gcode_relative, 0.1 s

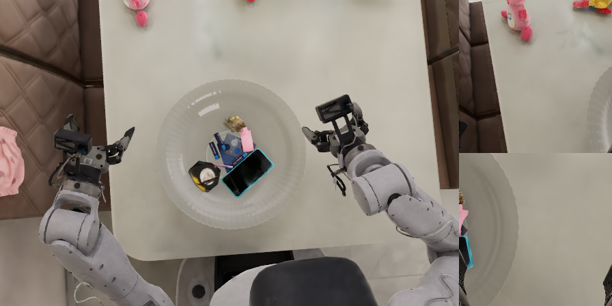R 429 -154 233, 68 24 -69, 33 -94 -1, 117. L 456 342 279, 93 -26 -26, -27 -96 1, 121. Camera 291 81 1322, 7 -1 -100, -8 -100 0

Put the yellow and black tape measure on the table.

T1 G91 G1 X-4.5 Y12.5 Z-5.7 A-0.7 B1.5 C1.5 S109.4
